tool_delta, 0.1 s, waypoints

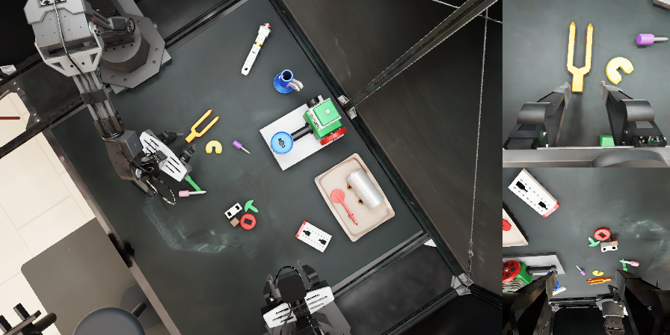R 76 863 -207, -22 82 52, -92 1 -40, 67. L -176 1005 105, 38 85 35, 75 -7 -66, 35. Camera 1059, 0 100 4, 100 0 0

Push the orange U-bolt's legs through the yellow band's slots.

R500500500500500500501 L499492507502506509501
